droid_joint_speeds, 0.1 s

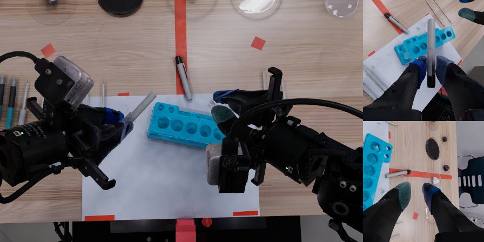R joints 14 56 -60 115 -15 10 -16, 250 -45 169, 56 61 -56, 72 -3 69, 14. L joints 11 -39 6 116 -64 -17 60, 226 75 187, 30 -70 -64, -63 -65 42, 10. Camera 157 8 698, 13 -1 -99, -3 -100 0

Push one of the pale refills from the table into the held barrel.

[-0.25, -0.06, 0.14, -0.07, 0.41, -0.34, -0.30, 0.85, 0.00, 0.00, 0.00, 0.00, 0.00, 0.00, 0.00, 1.00]
